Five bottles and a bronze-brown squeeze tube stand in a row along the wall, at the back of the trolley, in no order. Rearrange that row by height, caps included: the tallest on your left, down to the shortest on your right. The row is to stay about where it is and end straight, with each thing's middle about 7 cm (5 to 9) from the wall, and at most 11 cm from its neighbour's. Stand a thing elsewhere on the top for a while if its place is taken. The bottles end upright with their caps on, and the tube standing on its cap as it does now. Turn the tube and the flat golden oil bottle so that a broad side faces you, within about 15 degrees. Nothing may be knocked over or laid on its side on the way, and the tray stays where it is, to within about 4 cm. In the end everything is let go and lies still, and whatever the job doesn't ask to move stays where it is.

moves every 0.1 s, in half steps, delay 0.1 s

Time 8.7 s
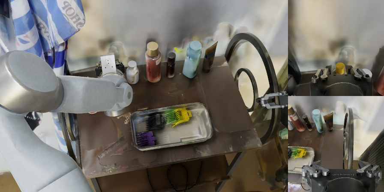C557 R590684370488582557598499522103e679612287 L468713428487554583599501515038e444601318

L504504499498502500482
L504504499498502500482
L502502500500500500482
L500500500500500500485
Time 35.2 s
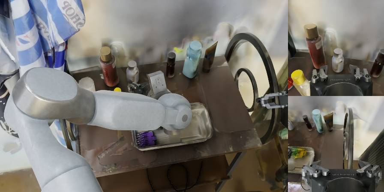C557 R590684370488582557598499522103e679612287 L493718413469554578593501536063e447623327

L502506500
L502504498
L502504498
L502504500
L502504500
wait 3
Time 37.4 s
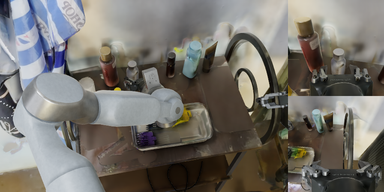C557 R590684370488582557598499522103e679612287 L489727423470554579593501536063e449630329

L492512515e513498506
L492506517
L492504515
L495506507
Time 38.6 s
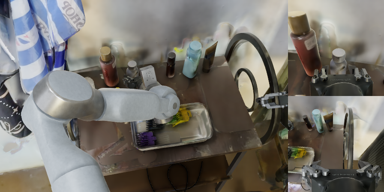C557 R590684370488582557598499522103e679612287 L488731429470554579593501536055e453630331

L498498502500500500482
L498498500500500500482
L498498500500500500482
L498498500500500500491
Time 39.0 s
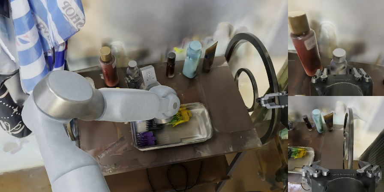C557 R590684370488582557598499522103e679612287 L488731429470554579593501536044e453630331

L500498502500500500491
L500492500500500500491
L500484500
L500476498
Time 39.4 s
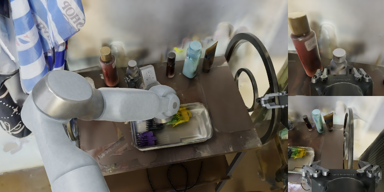C557 R590684370488582557598499522103e679612287 L487730429470554579593501536044e453629331

L501474494
L503482494
L504494499
hold
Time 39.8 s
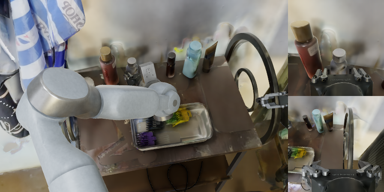C557 R590684370488582557598499522103e679612287 L487727428469553579593501536044e452627330

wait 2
L514498502500506500490
L526496504500510500490
L520496503500508500490
L520496503500512500490
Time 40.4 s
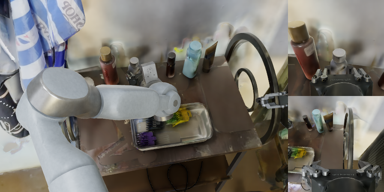C557 R590684370488582557598499522103e679612287 L490726428472554580595501533044e451626330

L528496504500518500490
L528498504500520500490
L516500502500512500490
L516500502500514502490e500484498
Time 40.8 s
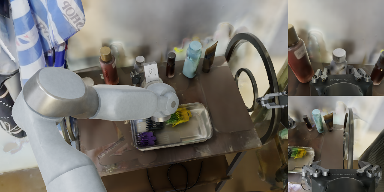C557 R590684370488582557598499522103e679612287 L495726429481554582598500522044e450625329

L524500503500520502490e498482498
L528500504500522500490
L528502504500522500490
L524502503500522500490
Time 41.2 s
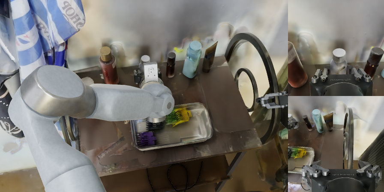C557 R590684370488582557598499522103e679612287 L500726430491554584599501510044e450623329

L518500502500516500490
L516502504500514500490
L525506505500516500490
L516516504500514502490
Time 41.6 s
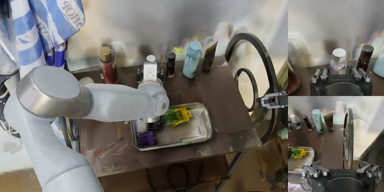C557 R590684370488582557598499522103e679612287 L505726431503554584600500497044e448623328

L510524503500510502490
L504526499
L502518498
L500512500
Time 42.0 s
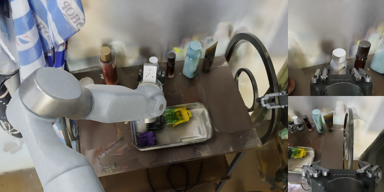C557 R590684370488582557598499522103e679612287 L508729432508554584599501490044e449624328

L502510500
L502506500500502500514e510494503
L502504498500502500513e508492503
L498498500500500500510
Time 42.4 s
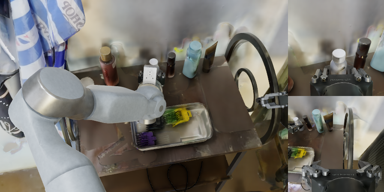C557 R590684370488582557598499522103e679612287 L508731432509554583599501489049e450625329

hold
hold
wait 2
L497494490
L496488481
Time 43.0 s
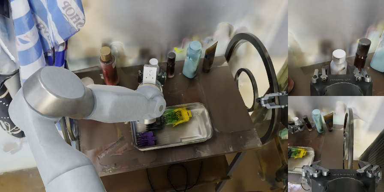C557 R590684370488582557598499522103e679612287 L508731432509554583599501489055e450624329

L497486475
L499490480
L499490480
L497486477
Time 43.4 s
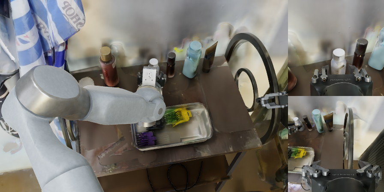C557 R590684370488582557598499522103e679612287 L507728428509555583599501489055e448621327

L497484475
L498484473
L498486473
L499486476
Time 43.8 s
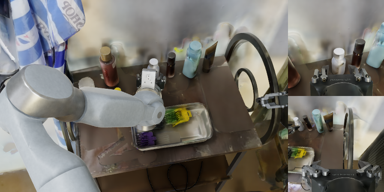C557 R590684370488582557598499522103e679612287 L507725424509554583599501489055e446618326

L498486473500500500516
L498484473500500500516
L498486473500500500512
L500484474
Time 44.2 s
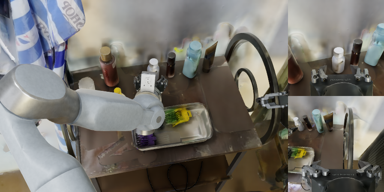C557 R590684370488582557598499522103e679612287 L506722419508554583599501490068e443615323

L497488477
L500494488
L499500496
hold
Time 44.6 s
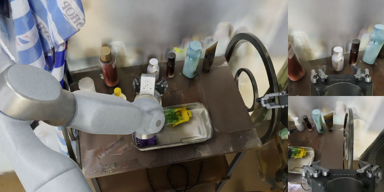C557 R590684370488582557598499522103e679612287 L506720415509554583599501489071e442613322

hold
L505494505500504500500e500496500
L524482515500514502500e502488498
L546466531499526504500e506478497
L563452539499534506500e510470497
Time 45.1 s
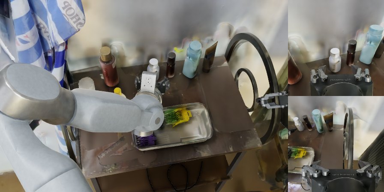C557 R590684370488582557598499522103e679612287 L509718416514555582598501482071e442611321

L573440540497540506500e513462496
L570434532493542507500e513458494
L557432524491540507500e514456490
L549432513489538507500e515456490
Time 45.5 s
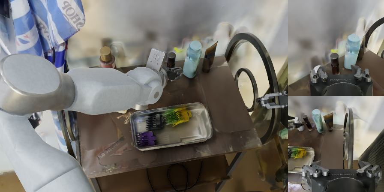C557 R590684370488582557598499522103e679612287 L524708421534560572589504454071e444604320

L534438503487532508500e514460490
L523442497487524506500e512466489
L517450494490516503500e509472491
L508468497494510501500e507484495
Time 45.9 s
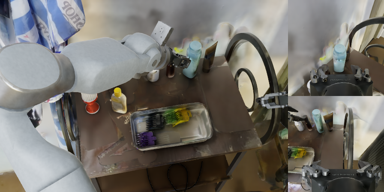C557 R590684370488582557598499522103e679612287 L531697420545569557577502436071e446597318

L504486499e504494499
hold
hold
hold
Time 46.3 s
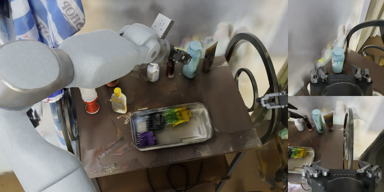C557 R590684370488582557598499522103e679612287 L531694420547570554575501434071e447595318

hold
L507510505
L513518512
L516524516
L516520518498500500500
L511510512
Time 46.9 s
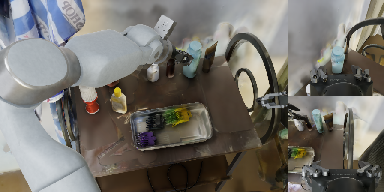C557 R590684370488582557598499522103e679612287 L533698422547570554575501433071e449597320

L511512512
L512518514
L518524515
L516520516
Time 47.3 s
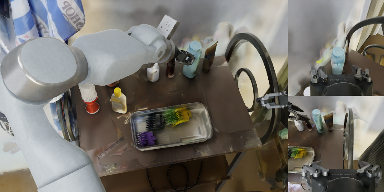C557 R590684370488582557598499522103e679612287 L535701425546571553575501433071e452599323

L518520517
L516520516
L516520516
L516520518
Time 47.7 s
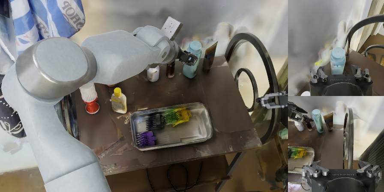C557 R590684370488582557598499522103e679612287 L538705427546571553575501433071e456602326

L518522517
L518520517
L516520516
L509510511
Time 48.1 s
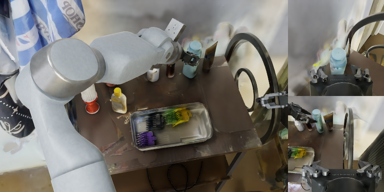C557 R590684370488582557598499522103e679612287 L541709431546571553575501433071e459606329

L509510509e497524508
L511512512e499528508
L509516511
L507514511
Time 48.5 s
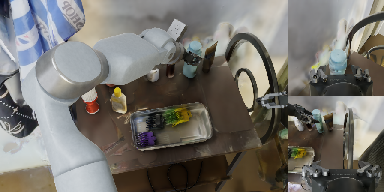C557 R590684370488582557598499522103e679612287 L543712433547571553575501433071e460610330

L511512510
L511512508
L509510507
L507508507e495524505
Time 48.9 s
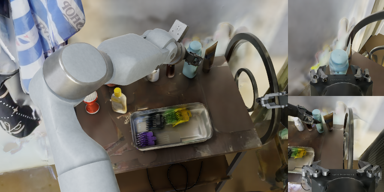C557 R590684370488582557598499522103e679612287 L544714434546571553575501434071e462612332

L507510505e493526505
L501506504498498500491
L499502504500498500491
L502498502500500500482
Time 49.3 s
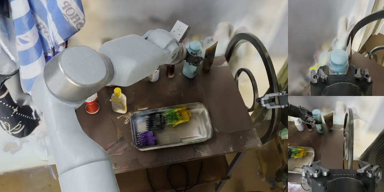C557 R590684370488582557598499522103e679612287 L545716435546571553575501433067e462616332

L504500501500500500482
L502500500500500500482
L502500500500500500482
L502500500500500500491
